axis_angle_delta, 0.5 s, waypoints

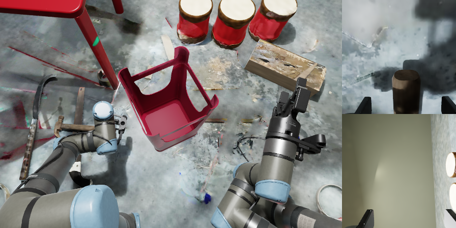R 445 -355 536, 94 -35 6, 6 -2 -100, 88. L 461 314 37, 3 21 -98, -99 12 -1, 88. Camera 150 -4 1080, 36 0 -93, 0 -100 0

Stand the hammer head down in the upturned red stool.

right position: 0.0 0.0 0.0; rotation: -0.20 -0.12 -0.97 0.1
left position: 0.0 0.1 -0.2; rotation: -0.16 0.97 0.20 0.4; gripper: 4.8
